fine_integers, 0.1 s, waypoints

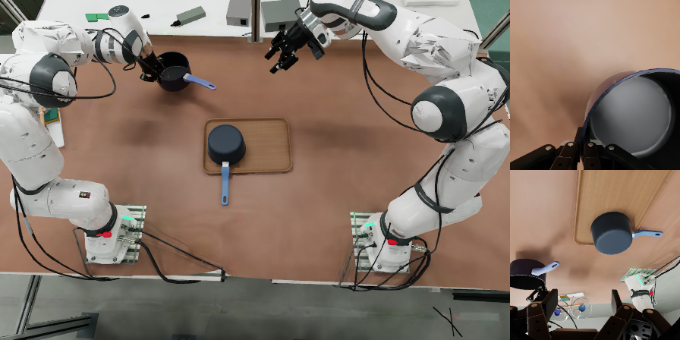R 506 -63 352, -26 66 -71, -96 -24 12, 70. L 610 411 122, 2 -7 -100, 84 -53 5, 6. Camera -224 -22 1153, 38 0 -93, 2 -100 1
50608,-6311,35212,-20132,16520,9374,6989,60993,41054,12159,26915,14787,-218,585

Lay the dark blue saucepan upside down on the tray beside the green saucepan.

52401,-3386,37905,-20589,17118,6066,6934,57165,33258,17486,24107,14025,-2376,0
